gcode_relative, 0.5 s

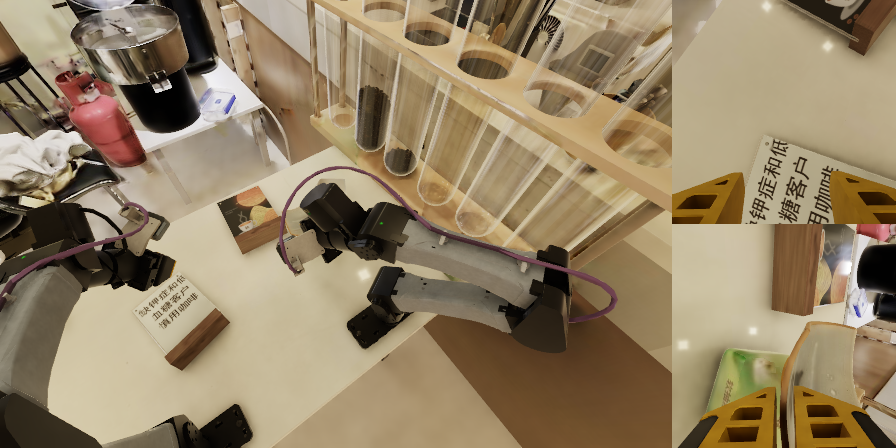R 212 -160 134, 70 13 -70, 71 3 71, 4. L 328 128 145, 38 -41 -83, -82 -57 -10, 39. Camera -123 4 705, 46 -33 -83, -58 -81 0

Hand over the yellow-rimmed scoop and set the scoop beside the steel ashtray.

T1 G91 G1 X-20.0 Y50.5 Z-27.1 A-6.1 B-3.3 C12.7 S0.0
T2 G91 G1 X-18.3 Y-46.2 Z11.1 A1.6 B6.6 C-12.3 S37.9
